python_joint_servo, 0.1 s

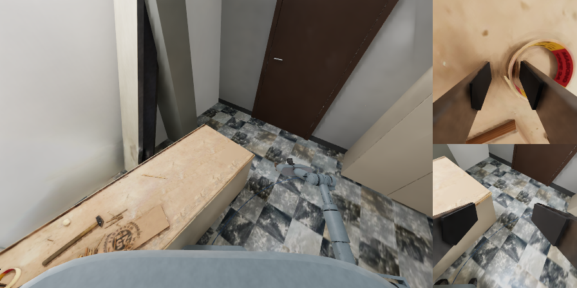R joints 114 -76 -87 -79 16 51 -8, 635 -432 252, 74 -4 -67, -1 -100 5, 88. L joints -91 -47 66 -16 -49 37 -30, 34 1016 23, -4 23 -97, 99 13 -1, 43. Base. Camera 72 0 1016, 69 0 -72, 1 -100 1
right.servo_j([1.995, -1.321, -1.513, -1.372, 0.271, 0.883, -0.134])
right.gripper.move(0.088)
left.servo_j([-1.591, -0.828, 1.152, -0.283, -0.857, 0.652, -0.516])
left.gripper.move(0.043)
base.move(0.000, 0.000, 0.000)

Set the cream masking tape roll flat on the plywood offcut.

left.gripper.move(0.034)
